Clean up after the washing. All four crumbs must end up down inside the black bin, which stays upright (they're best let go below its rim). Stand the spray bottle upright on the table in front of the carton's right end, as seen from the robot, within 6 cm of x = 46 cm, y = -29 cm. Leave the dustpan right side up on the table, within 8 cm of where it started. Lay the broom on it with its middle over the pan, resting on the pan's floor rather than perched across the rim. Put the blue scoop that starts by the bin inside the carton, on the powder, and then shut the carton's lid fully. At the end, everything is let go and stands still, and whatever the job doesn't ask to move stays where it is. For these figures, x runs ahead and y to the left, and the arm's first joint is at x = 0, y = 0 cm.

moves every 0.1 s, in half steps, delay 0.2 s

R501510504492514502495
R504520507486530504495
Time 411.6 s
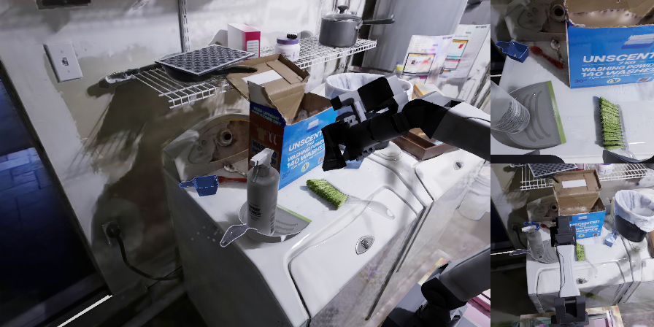C535 R557601395457568559581501558074

R507530513480542503494
R508540516474550503500
R510550514469554500492
R512556507467556498500
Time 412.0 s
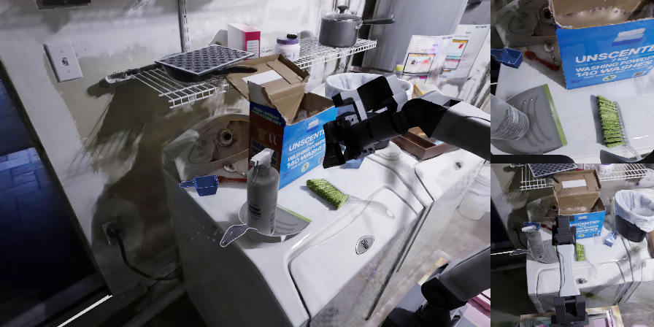C535 R557602398464569563590508543062

R516558504465556499492
R517556502465556499500
R517556502465556499492
R519556501465556499500
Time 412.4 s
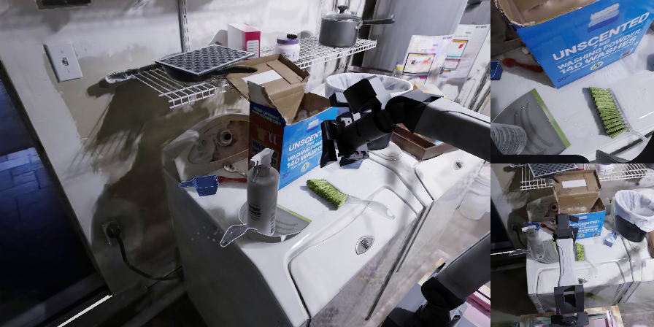C535 R557607401477576561597515519053

R520558499464558497492
R522558498464558497500
R525556500466558496493
R527556499466558496500
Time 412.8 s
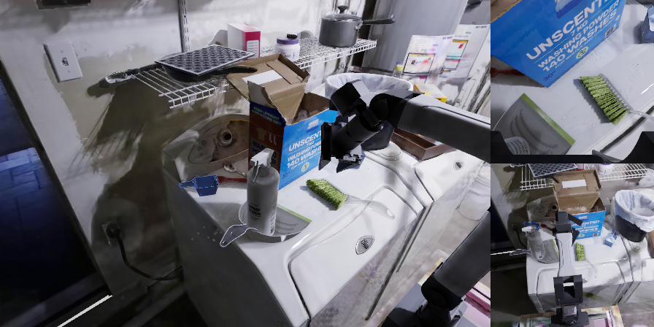C535 R557612402487582555598518496042

R527556499466558496492
R525558500464558497500
R524560498464558497492
R524560496464558497500
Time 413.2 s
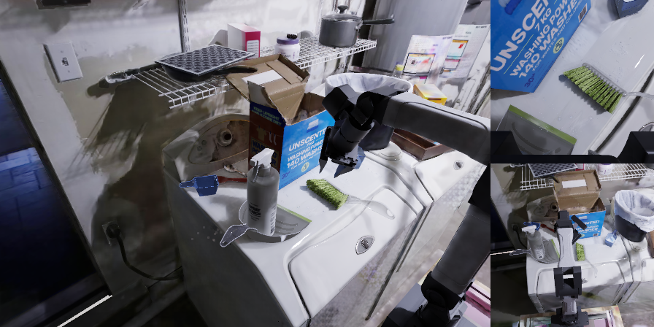C535 R558617404498589546593519469032

R523562494464558497492
R521562494465556499500
R519566495465556499493
R514570492463556501500
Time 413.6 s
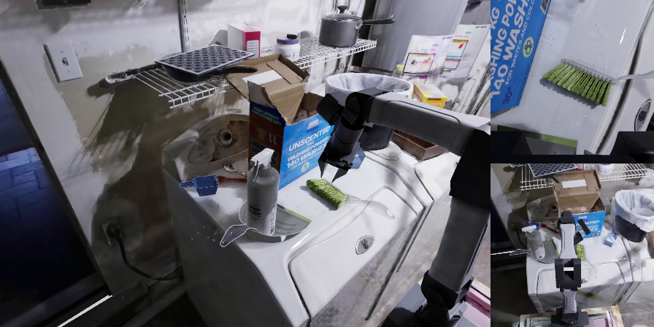C535 R561624406508594533580514441024

R510582491463552501493
R507588488466546503500
R505580486472538503500
R504576483476526502500
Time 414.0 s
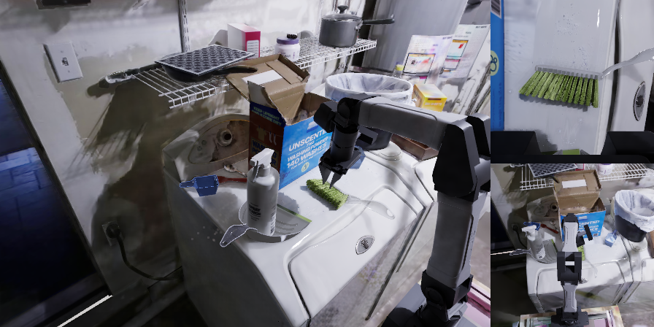C535 R562632408513597521565508425015

R503574481482516501500
R500572485485508500500
R501568487485506500500
R499562490487504499500
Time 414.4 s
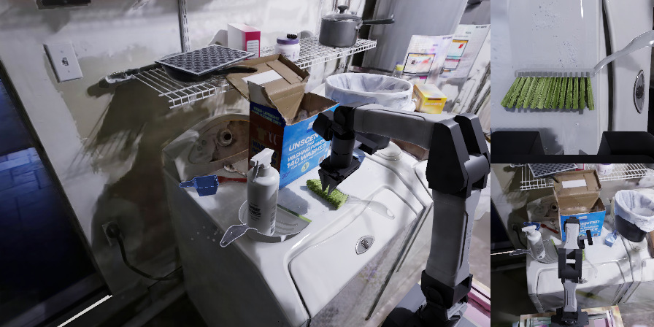C535 R563638407514598516558505419017

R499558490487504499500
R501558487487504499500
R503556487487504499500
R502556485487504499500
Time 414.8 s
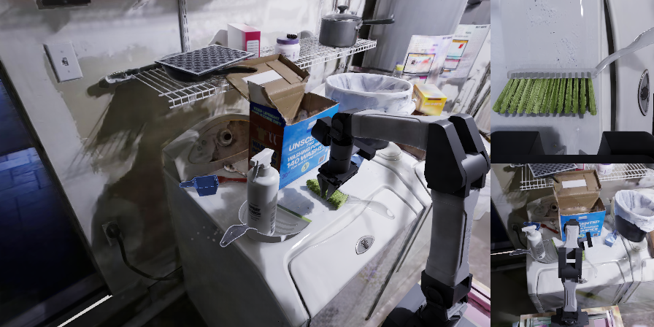C535 R562642408514598516558505418017

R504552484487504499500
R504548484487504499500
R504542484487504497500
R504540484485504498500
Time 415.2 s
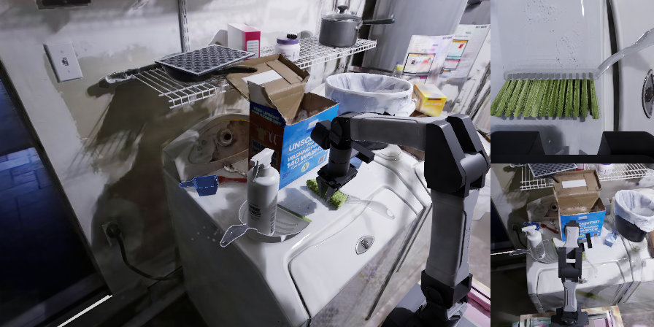C535 R562644408513598516558506418017

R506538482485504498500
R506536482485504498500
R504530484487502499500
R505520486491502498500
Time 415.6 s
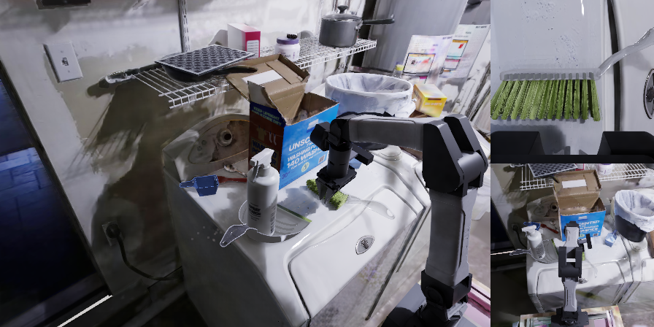C535 R562647407514598514557503418017

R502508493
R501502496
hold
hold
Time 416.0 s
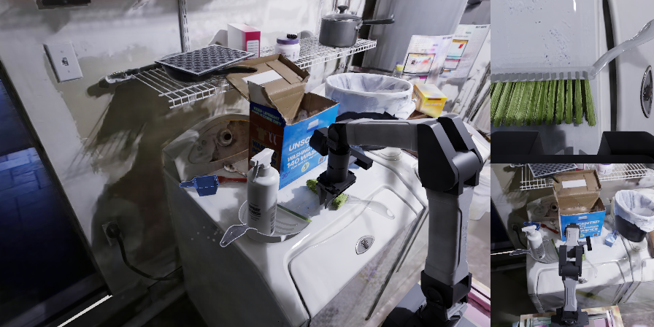C535 R562649406514598510556500417017

R482500503495496505500
R467500507492492510500
R455498512491490513500
R462488512495490512500
R465480509497488511500
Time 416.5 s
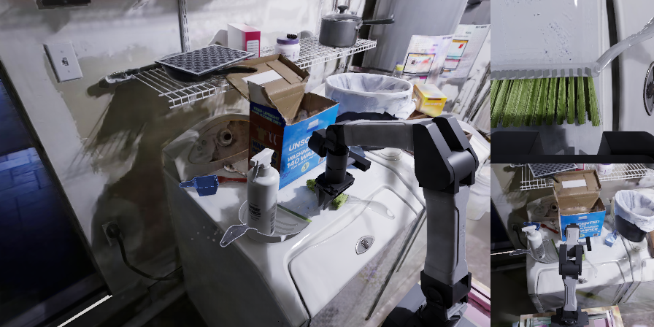C535 R560651407512599506556499417017

R470480504496488509500
R472484503494488508500
R474488503494488508500
R473488501496486507500
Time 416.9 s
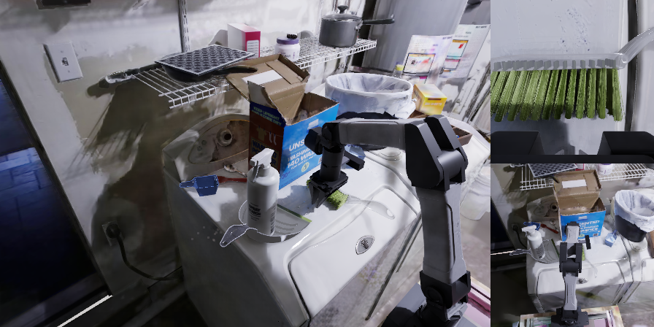C535 R556651409506600505557500418017

R473486501496486507500
R473484501496486507500
R477484500497488505500
R483486496499490502500
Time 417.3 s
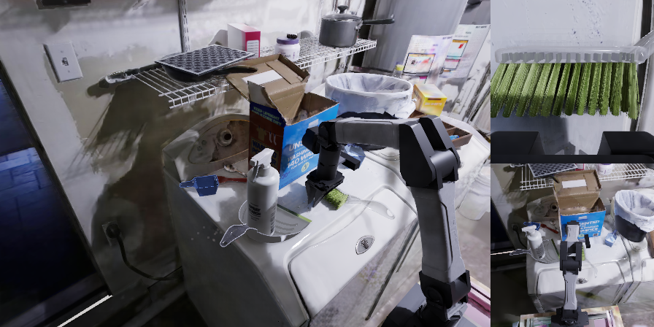C535 R553651410503600502559500420017

R488488495501490502500
R490488494500490500500
R491488496500492500500
R491488498500492500500
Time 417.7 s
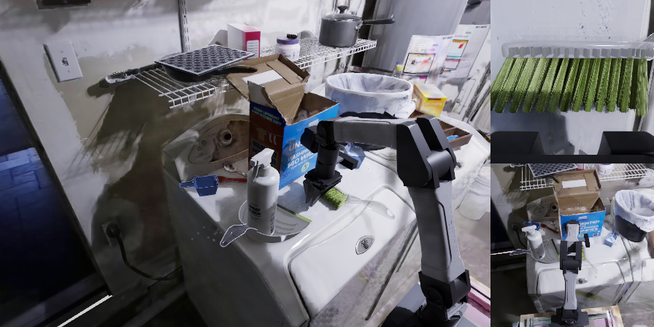C535 R552651410502600501560500420017

R491490498502492501500
R496494499
hold
hold
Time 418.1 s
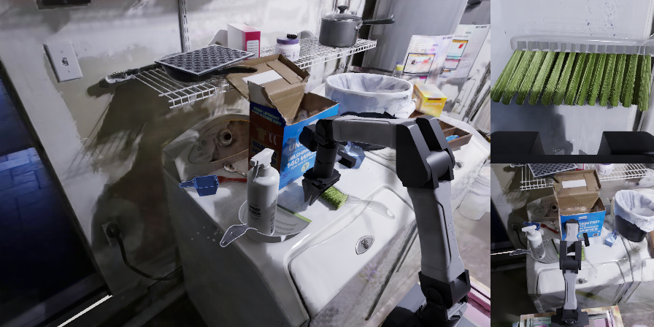C535 R551650409502600501563500422017

hold
R502506501
R502514501
R504520501500502500500
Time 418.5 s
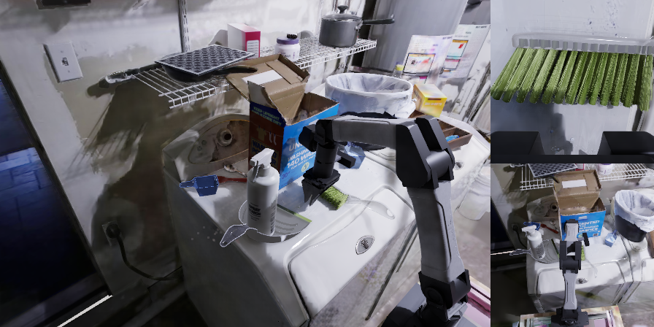C535 R551650409502600501563500423017

R505526503
R505524503
R503526505
R502528506
R502530508
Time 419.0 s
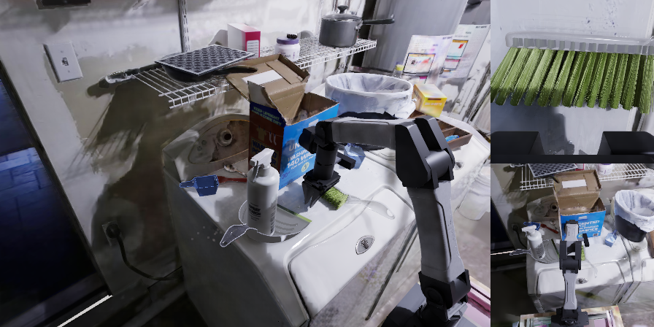C535 R551651409502600500563499423017

R502526508
R502524506
R503520505
R503520503
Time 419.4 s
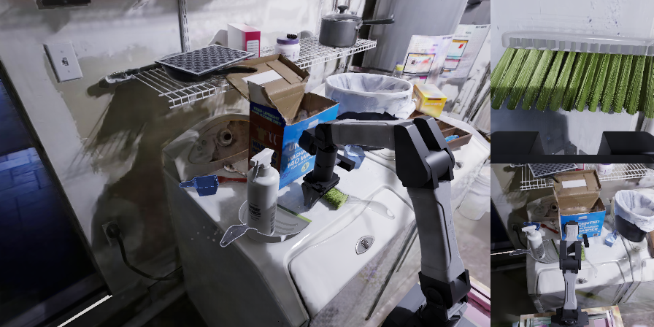C535 R551653409501600501563500423017

R505520503
R505520503
R503516503
R501510504
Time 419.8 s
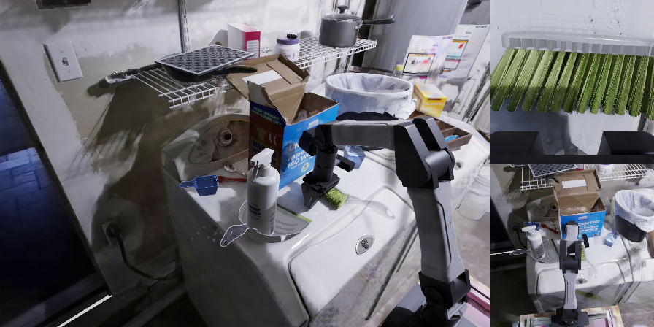C535 R551654409502600501563500423017

R499504504
R499504504
R501504504
R499504504
R501504502
R501502504
R501504502
R499502502
R501502502
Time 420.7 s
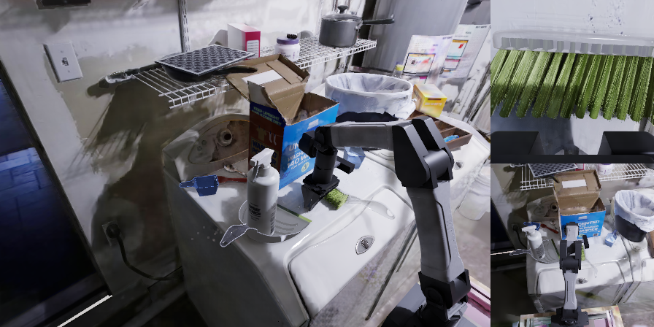C535 R551655409501600500563500423017

R501502502
R501502502500500500483
R501502502500500500483
R496502507502500501493
R497502505
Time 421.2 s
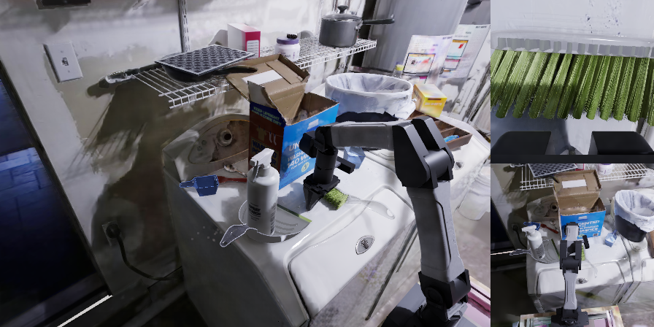C535 R552655408501600500564499423002

R497502505
R497502505
R497502505
R497502505
R497502505
R497502505
R497502505
R497502505
R497502505
R497502505
R497502505
R497502505
R497502505
R497502505
R497502505
R500456500
R505410495
R521370503513496495498
R539340508522490490498
R561342511531482484498
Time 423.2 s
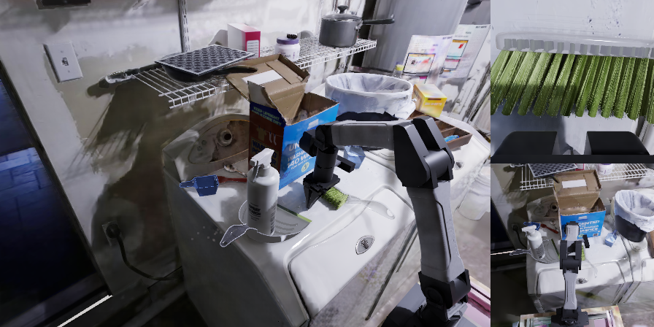C535 R551650410500600501564501423002

R582350512538478478498
R591364518543476474498
R592378522544474472498
R591384526546474470498
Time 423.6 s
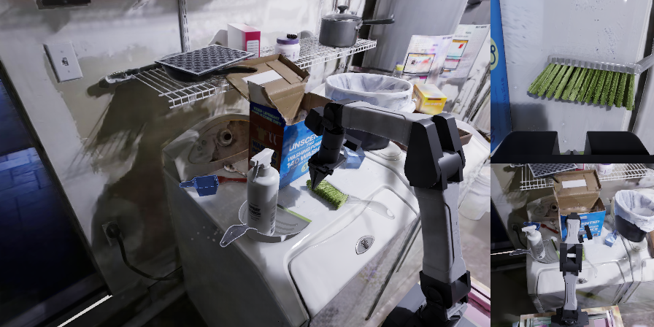C535 R558633415505598520571510431002

R587386531548472471498
R584388536551472472498
R583390534551472472498
R583392534551474472498
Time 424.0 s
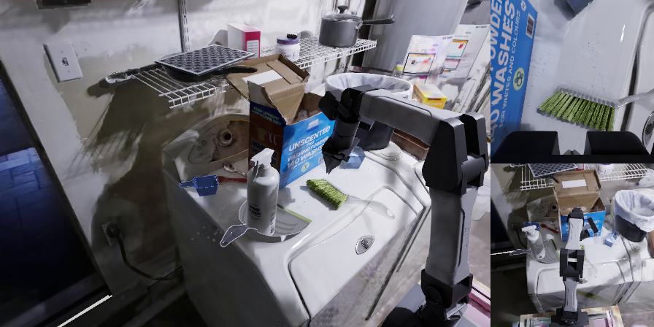C535 R568622421511591540581515443002

R581392535553474472498
R581390535553474472498
R579388535553474474498
R578384538555474473498
